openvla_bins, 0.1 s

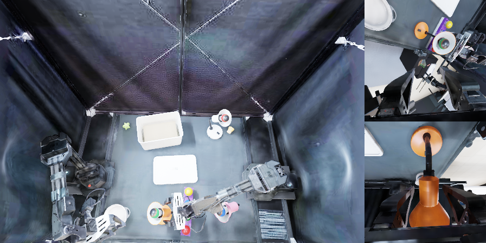R -81 431 978, -63 39 67, 10 90 -42, 62. L -254 423 816, 52 32 79, 74 -63 -24, 54. Camera 1230, 3 -44 -90

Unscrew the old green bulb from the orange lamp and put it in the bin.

126 129 130 128 127 129 255 128 128 128 128 128 128 219
